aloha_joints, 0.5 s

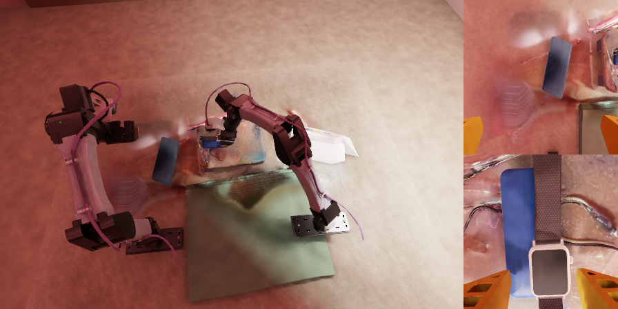R joints 35 140 119 -57 -17 -50, 401 26 31, 0 36 -93, 100 -5 -2, 51. L joints 13 78 98 -83 5 11, 280 359 301, 46 1 -89, 2 -100 0, 93. Camera -161 27 948, 46 -3 -89, -9 -100 -2
[0.229, 1.365, 1.714, -1.447, 0.095, 0.185, 1.00, 0.606, 2.439, 2.079, -0.997, -0.304, -0.880, 0.54]

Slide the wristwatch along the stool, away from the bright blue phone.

[0.229, 1.365, 1.714, -1.447, 0.095, 0.185, 1.00, 0.604, 2.428, 2.112, -1.014, -0.302, -0.883, 0.53]
